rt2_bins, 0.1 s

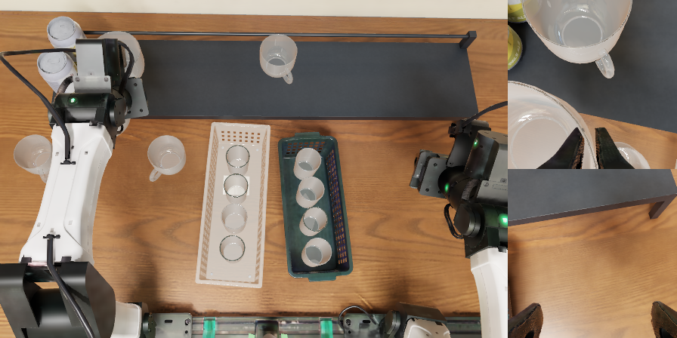R 294 -295 219, 62 -10 -78, -15 -99 0, 70. L 423 279 204, 55 11 -83, 19 -98 0, 10. Camera 45 52 928, 31 -2 -95, 0 -100 3

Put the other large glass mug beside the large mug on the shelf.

0 128 128 128 128 128 128 62 129 122 128 128 128 128 255
